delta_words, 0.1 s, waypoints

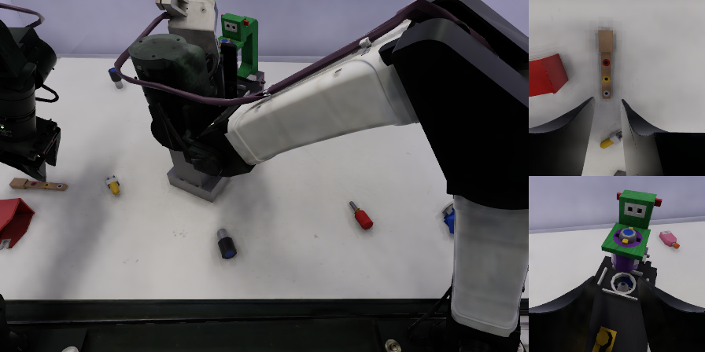R -77 288 465, 12 2 99, 99 0 -12, 54. L -394 424 370, -47 88 4, 3 -3 100, 33. Camera 483, 2 76 65, 100 -3 0

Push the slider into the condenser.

R right 1 cw 1 open 1 L left 13 near 4 ccw 1 tipleft 3 open 1
